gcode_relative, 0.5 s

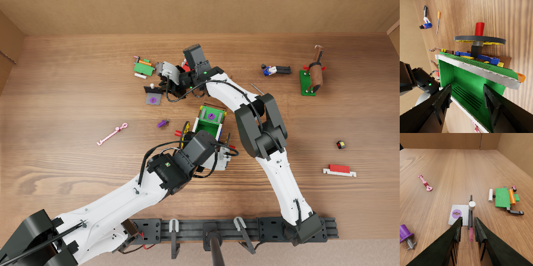R 489 161 56, 6 87 -49, 100 -7 0, 23. L 256 21 116, 58 -26 -77, -77 15 -62, 56. Camera 59 26 791, 32 0 -95, -2 -100 0

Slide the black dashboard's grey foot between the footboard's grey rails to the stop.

T1 G91 G1 X1.3 Y9.7 Z-7.8 A0.0 B0.2 C0.1 S23.4
T2 G91 G1 X0.0 Y0.0 Z0.0 A0.0 B0.0 C0.0 S55.5
